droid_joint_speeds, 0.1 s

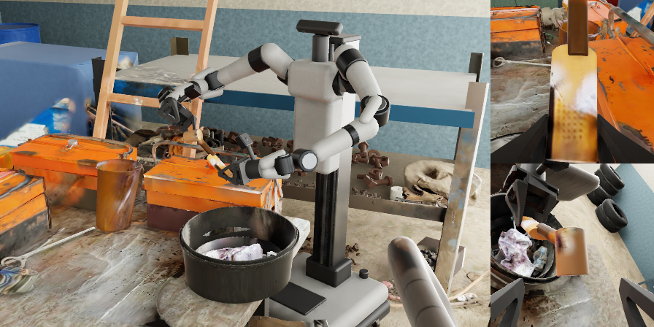R joints -34 55 -24 -100 24 -21 -53, 544 -116 395, 32 90 -31, 77 -5 63, 79. L joints -48 44 -55 -79 52 -11 -51, 541 53 284, 20 -94 -26, -98 -21 -2, 41. Camera 1678 1152 887, -70 -63 -34, -67 75 0

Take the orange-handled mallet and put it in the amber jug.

[0.00, 0.00, 0.00, 0.00, 0.00, 0.00, 0.00, 0.11, -0.03, -0.01, -0.03, 0.04, 0.03, -0.03, 0.00, 1.00]
